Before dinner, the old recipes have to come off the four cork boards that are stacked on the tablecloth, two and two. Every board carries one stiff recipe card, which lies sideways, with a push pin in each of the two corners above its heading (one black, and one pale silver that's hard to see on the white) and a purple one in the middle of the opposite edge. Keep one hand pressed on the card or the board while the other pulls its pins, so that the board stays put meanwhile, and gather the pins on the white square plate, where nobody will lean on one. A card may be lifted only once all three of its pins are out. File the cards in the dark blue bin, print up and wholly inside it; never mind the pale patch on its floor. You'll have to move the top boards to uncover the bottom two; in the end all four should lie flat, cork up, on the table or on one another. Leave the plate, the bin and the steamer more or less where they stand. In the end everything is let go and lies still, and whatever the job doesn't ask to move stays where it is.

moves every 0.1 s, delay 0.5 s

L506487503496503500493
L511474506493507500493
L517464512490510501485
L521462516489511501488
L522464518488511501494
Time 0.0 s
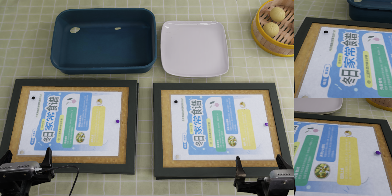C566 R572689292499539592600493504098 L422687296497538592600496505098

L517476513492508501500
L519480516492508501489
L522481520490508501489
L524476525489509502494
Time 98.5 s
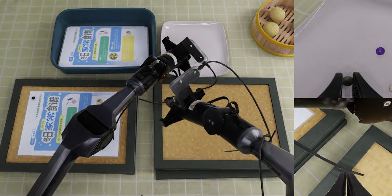C566 R513690333455573552576501565000 L535709390552555566561530427009

L505491498501500498520
L505491499
L504492500
L502492501
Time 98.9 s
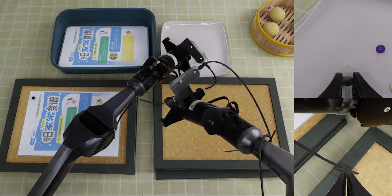C566 R513690333455573552576501565000 L535710390552555566561530427014

L501493501
L500495501
L500496501
hold
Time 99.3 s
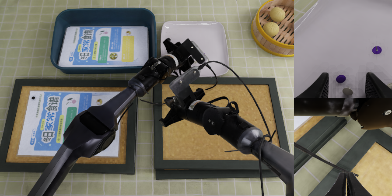C566 R513690333455573552576501565000 L536710390552555565561529426034

hold
hold
L495487503500499499500
L491473506501498498500
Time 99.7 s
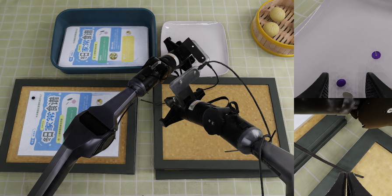C566 R513690333455573552576501565000 L537708390553554566561529427034

L481465509501496498500
L472465512500494498500
L465470513498493499500
L471484511497495500500
L468490509496494501500
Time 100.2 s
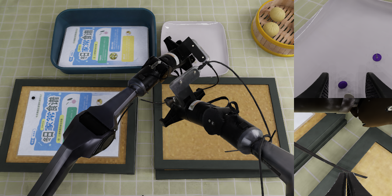C566 R513690333455573552576501565000 L537705390553552567562530427034

L464491508495494502500
L460488507494493501500
L468490506495494501500
L464491506495493500500
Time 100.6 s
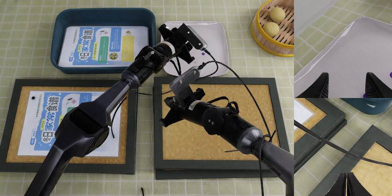C566 R513690333455573552576501565000 L530691394552549571567529431034

L460494505493492500500
L455494504492492501500
L464496503494494501500
L462497502494493501500
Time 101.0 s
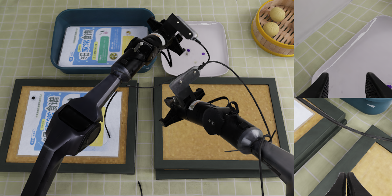C566 R513690333455573552576501565000 L520685397547551572570528435034

L459499500493492500500
L455500499491491500500
L463501499493493501500
R491499502500499500500 L461501498492493501500
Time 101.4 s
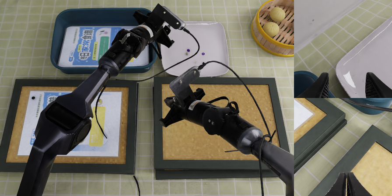C566 R513690333455573552576501565000 L509681399541554574575526439034

R481499503499497500500 L458503495491492501500
R474498505498496500500 L454504493490491500500
R478500503498496500500 L463504494492492500500
R472502502497495499500 L462505493492492500500
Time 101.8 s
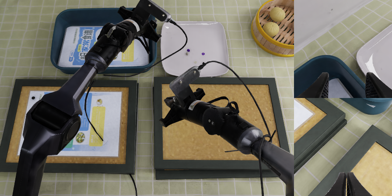C566 R513690333455573552576501565000 L498678400536557574580523444034

R464503501496493499500 L459507491491492500500
R456504501496492499500 L454508488490491500500
R467504500497494498500 L462508491492492500500
R466506499497494498500 L463508489491492499500
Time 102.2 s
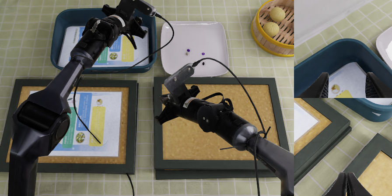C566 R508688335453572551574502567000 L485676400529562573584520449034

R463506498496494497500 L461509486490491499500
R457507498496493497500 L457511482489491500500
R467507497497495498500 L465510485491492499500
R467508495497495497500 L465511484490492499500
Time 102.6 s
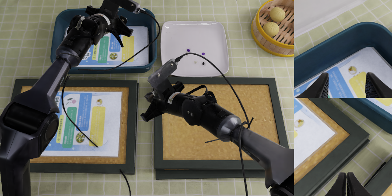C566 R496689336449574545569503572000 L473676398523566571588518455034

R464510494497495497500 L464512481489491499500
R458510493497494496500 L459514477488490499500
R468509494498495497500 L467512482490492498500
R469511492498496496500 L467513480490492498500
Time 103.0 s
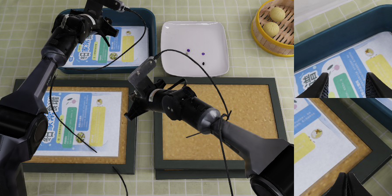C566 R484690336448576539564505576000 L462677394517571568591515462034

R466512491498496496500 L467514477489491498500
R460514489498496496500 L464517472488490498500
R470511490499497496500 L471514478490492498500
R471513489499497496500 L471516476490492498500
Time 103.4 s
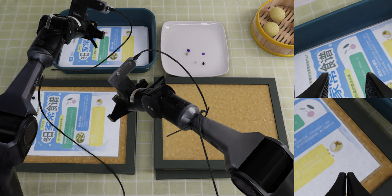C566 R472692334447578534560505580000 L451678390511577563594513469034

R468514488499497495500 L470517473489491498500
R463516485500497495500 L467519468487489497500
R472514487500498496500 L474516474489491498500
R477514488500498496500 L475516472489492497500
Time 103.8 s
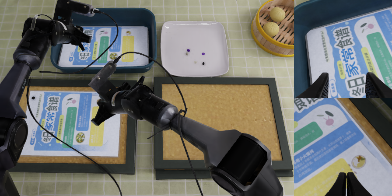C566 R461696332448580531556505583000 L440681384506582558597510476034

R478515489500499496500 L475518469488491497500
R476516489500499496500 L471521464486490497500
R482513490500499497500 L477518471488492497500
R490513493 L479519469488492497500
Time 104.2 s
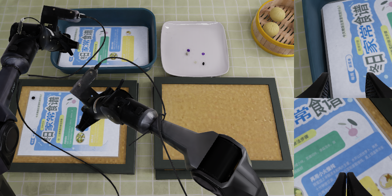C566 R451700328450582529553503584000 L431684377501586551599507485034

R496513499 L480520466487491497500
R497514502 L477522461486489496500
R497511502 L483519468488491496500
R498509501 L484520467488492496500
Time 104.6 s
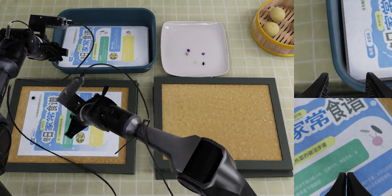C566 R443704325452583528552501585000 L422688369498591542600506493034

R498507501 L486521467487492496500
R499508501 L487522466487492496500
R500508500 L489521469488493496500
R500507500 L493515477491495497500
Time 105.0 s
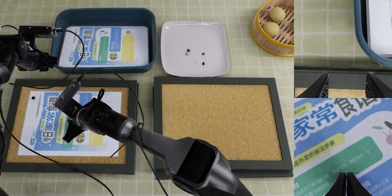C566 R443708324454585527552501586000 L415692361496595532600504502034

R501507500 L496514481492496497500
R501508499 L498514483492496497500
R502508499 L498514483492496497500
R502509499 L498514483492496497500
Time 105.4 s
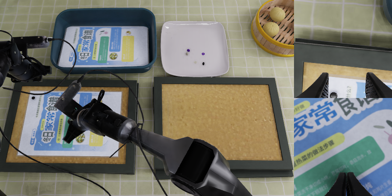C566 R443709324453584527552501586000 L411697353495597522600503508034

R503509499 L498515484492497497500
R503510499 L498516484492497497500
R503511498 L498516484491497497500
R503511498 L499517484491497497500
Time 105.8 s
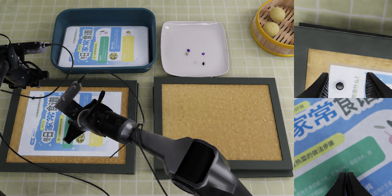C566 R442709324452583528552501586000 L409699350495598518599503511034

R503511498 L500515486492498497500
R503511498 L500512488494498497500
R503511498 L500511490494499497500
R503510498 L501510490494499497500
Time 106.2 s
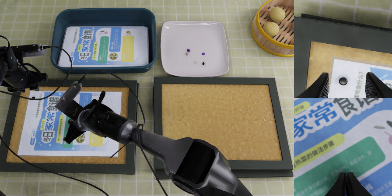C566 R442709324452583528552501586000 L408701348496599516599502513034

R503510499 L502509490495499497500
R503509499 L502508491495499497500
R503508499 L501507493496499498500
R503509499 L501505495497500499500
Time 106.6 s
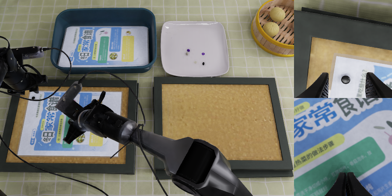C566 R442709324451583529552501586000 L408702347496599514599502514034

R503509499 L500503497
R503508499
R503509499
R503508499
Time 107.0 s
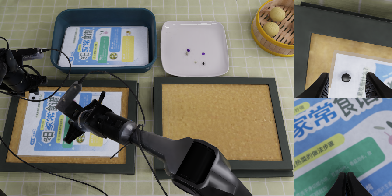C566 R442709324451583529552501586000 L408704346497599510599501515034

R503508499
R503509499 L501503499
R503509499 L501506497
R503509499 L501509497
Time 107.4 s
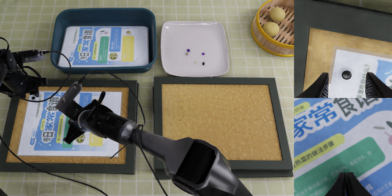C566 R442709324451582529552501586000 L408705345498600509599501515034

R503509499 L501509499
R503508499 L500507503
R503509499 L500507504
R503509499 L500508504
R503508499 L500506504
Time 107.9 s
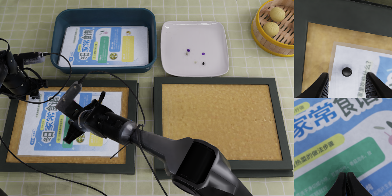C566 R442709324451582529552501586000 L408707342498600506599501515034

R503508499 L500506504
R503509499 L500506504
R503508499 L500506504502500500466
R503508499 L500506504502500500466
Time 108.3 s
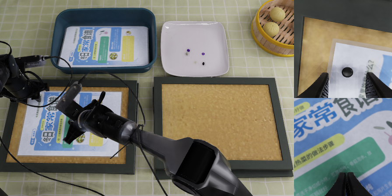C566 R442709324451582529552501586000 L408709342498600507599501515034

R503507499 L499506503501500501479
R503507499 L499506501500501501492
R503507498 L500506501500501501492
R503507499 L500506501500501501492
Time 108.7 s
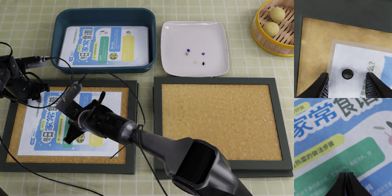C566 R442709324451582529552500586000 L409709343499600508599500515021

R503507499 L499505501
R503507498 L500505501
R503507499 L500505501
R503507499 L500505501
R503507499 L500505501
R503507498 L500505501
R503507498 L499505501
R503507499 L500505501
R503507499 L500499501
R503507499 L500493501500500500492
R503507498 L500486501
R503507498 L500480501
R503507499 L500477502
R503507499 L500475502
R502499499 L509474513506503501492
R501490500500501499500 L518472525510506502492
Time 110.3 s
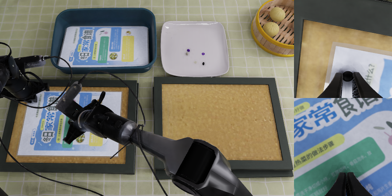C566 R442709324451582529552500586000 L408709343499600508599500516009

R502491500 L516477523509506502492
R501486500501500499514 L520476525510507502492
R502480501501499499505 L522474527512507502492
R503475500502499499500 L528470533515509502492
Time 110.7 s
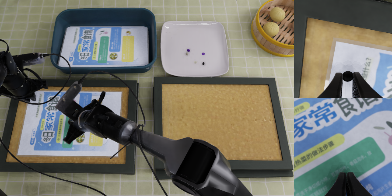C566 R442709324451582529552500586000 L408705343499600507599500516009

R501475501 L522474528513507502492
R507474499505498499507 L523474528513507502492
R512472496509496497508 L526473528513507502492
R516470494512494495506 L531470531514509501492
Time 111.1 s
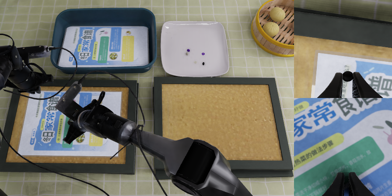C566 R443709324453583529552499585007 L415700349499599514600500508009

R510470496510495498500 L525474526512507501492
R511470496510495498506 L526476525512507501492
R514470496511495498506 L529477526512507501492
R517470495512494497500 L535476529513508500492
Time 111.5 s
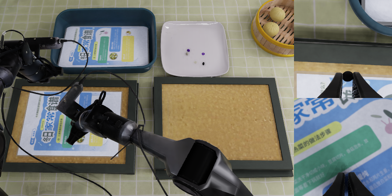C566 R447709323459586529550495587006 L423695356500597524600500500009

R510470497510495499500 L527480523511506500492
R509469497510494500506 L528482522510506500492
R512469496511493499506 L532482523510507500492
R516469495512492498500 L538480526511508500492
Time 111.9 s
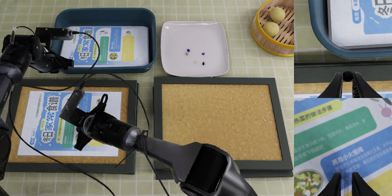C566 R454707320465587534543483589012 L432690362503594534600500492009

R509471497510494500500 L531482521510506500492
R508471497510494501506 L531483520510506499492
R510471496511493500506 L534484521510506499492
R514470495512492499500 L541483523511508499492
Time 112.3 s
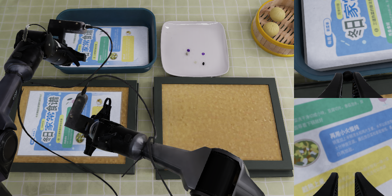C566 R461704318470587539534472590017 L442687368507591541599500484009

R508471497510493501500 L533484519509506499492
R508472496510493502506 L534486517509506498492
R509472495510492501506 L536487517509506498492
R512472494512491500500 L543488519510508498492
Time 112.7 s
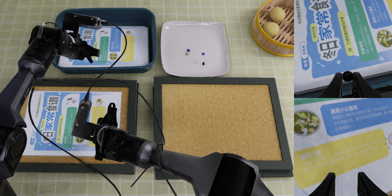C566 R467702315474586544525462589023 L453684373511588547597500476009

R507473496510493502500 L535488515508506498492
R507474496509492502506 L536489514508506498492
R509475495510491501506 L538490514508506498492
R512474493511490500500 L545491515509507498492
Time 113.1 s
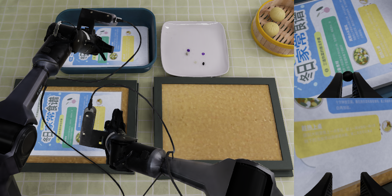C566 R474699313476583550514452587029 L464683377516585551595500469009

R507475495509492502500 L536491512508506498492
R507476495509492502506 L537493510508506498492
R509477494509491502506 L539494510508506497492
R512477492510490501500 L545496510508507497492
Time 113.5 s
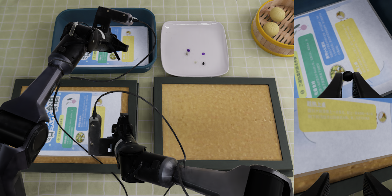C566 R480697311476580555503444583034 L475684381522582553593500463009

R506478494508492502500 L537494508507505498492
R506479494508491502506 L536495507506505498492
R508479493509490501506 L538496507507506497492
R511480492510489501500 L544499506507507497492
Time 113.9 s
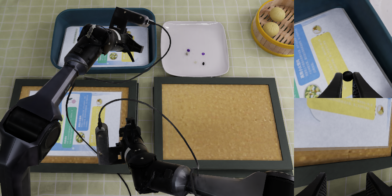C566 R486695308476577559492438578039 L487686383527579555590500456009

R506480494508492502500 L536497504506505497492
R505481494507492502505 L537498502506505497492
R506482493507491502505 L539499502506506497492
R509483492508490501500 L544501502507506497492
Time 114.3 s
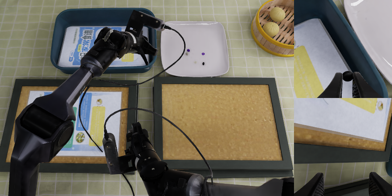C566 R491693306474573563480432571045 L498689384531577555587500451009

R505484494506492502500 L536499501506505497492
R499484496504495504500 L535501499506505497492
R494484498502498506500 L537502498506505497492
R492485499501499506500 L541503498506506496492
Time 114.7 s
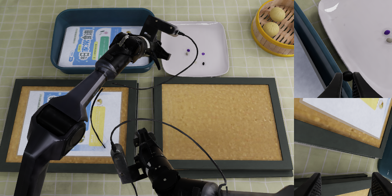C566 R496692303471570565471429564049 L509694383536575555584500446009

R492485499501499506500 L534500497506505497492
R493485500500499506500 L531499497505504497492
R493485500500499506500 L526498499505504497492
R494488500500499505500 L525496500505503497492
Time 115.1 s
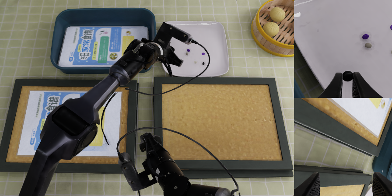C566 R499691302468568566464427558050 L520699382540574554581500441009

R495491501501500503500 L522496499505503497492
R496494501 L520494499505503497492
R498496501 L515490500505502497492
R499498501 L512490503505501497492
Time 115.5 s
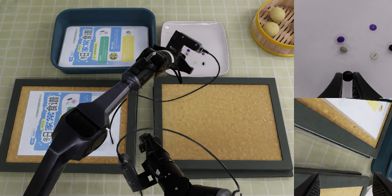C566 R498690301466567566465426558050 L529705380543573553577500437009

L510490505505501498492
L509491505504501498492
L509493505504501498492
L508494504503501498492
